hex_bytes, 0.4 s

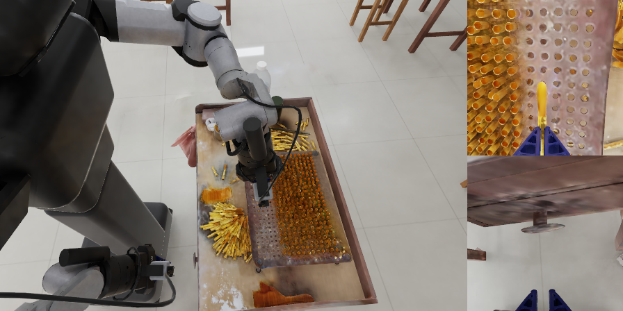R -192 851 140, 54 80 26, 6 28 -96, 10. L 86 695 331, 21 97 -13, -98 20 -7, 5. Camera 825, 0 85 53, 100 0 0

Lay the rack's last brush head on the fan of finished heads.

800800800800800800E978088097ED7FB800811FFF
